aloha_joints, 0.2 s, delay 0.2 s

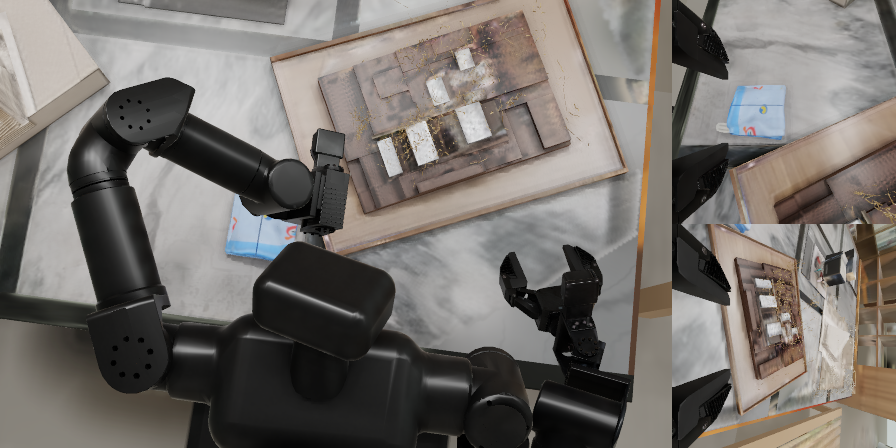R joints 58 -8 -48 -161 -30 46 31, 263 -326 256, 79 23 -57, 27 -96 -2, 82. L joints -99 24 -126 -125 168 -13 80, 271 108 146, 0 34 -94, -1 -94 -34, 82. Camera 18 -19 1703, 16 2 -99, 14 -99 0
[-1.725, 0.423, -2.201, -2.184, 2.928, -0.224, 1.388, 1.00, 1.012, -0.137, -0.833, -2.808, -0.527, 0.802, 0.537, 1.00]

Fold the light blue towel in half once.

done
